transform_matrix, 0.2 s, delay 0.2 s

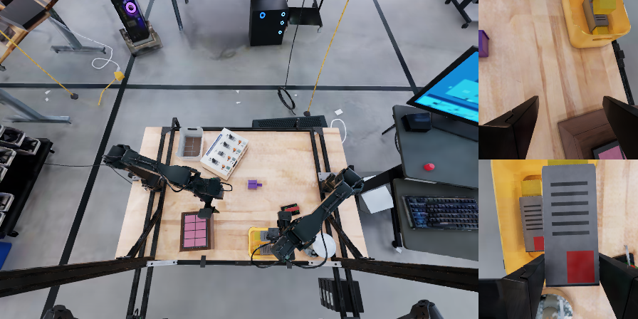R -253 -161 146, 0 13 -99, 100 1 0, 44. L -131 106 181, -28 -49 -83, -96 16 23, 58. Camera -296 20 1054, 40 0 -91, 1 -100 0
right matrix: -0.012 1.000 -0.003 -0.253 0.991 0.013 0.134 -0.161 0.134 -0.002 -0.991 0.146; gripper: 0.044
left matrix: -0.021 -0.961 -0.276 -0.131 -0.858 0.159 -0.489 0.106 0.513 0.226 -0.828 0.181; gripper: 0.058

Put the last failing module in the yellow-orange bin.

right matrix: -0.011 1.000 -0.005 -0.253 0.991 0.011 0.133 -0.161 0.133 -0.003 -0.991 0.146; gripper: 0.030
left matrix: 0.007 -0.968 -0.250 -0.150 -0.957 0.066 -0.282 0.215 0.289 0.242 -0.926 0.180; gripper: 0.059
